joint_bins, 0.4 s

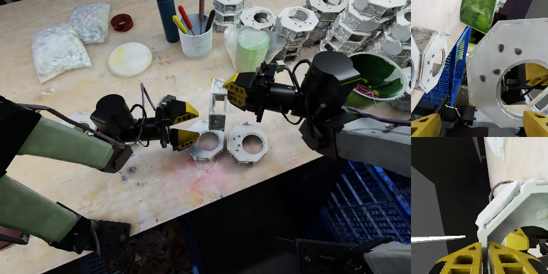R joints 26 95 45 43 -49 100, 329 -11 214, 25 96 -8, -28 -1 -96, 5. L joints -20 104 23 73 59 -100, 273 65 130, 20 -98 -6, 28 0 96, 71. Camera 56 2 554, 40 7 -91, 9 -99 -3

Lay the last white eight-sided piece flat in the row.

128 128 128 128 127 128 1 109 145 149 133 115 118 192
